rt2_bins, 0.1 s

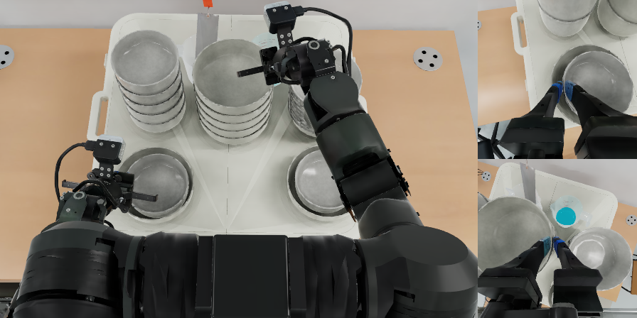R 470 -48 170, 54 22 -81, 32 -95 -5, 4. L 287 220 61, 62 -13 -77, -17 -98 3, 4. Camera -95 11 981, 42 0 -91, 1 -100 1

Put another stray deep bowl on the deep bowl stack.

0 129 127 127 127 127 128 200 129 128 143 128 129 129 255
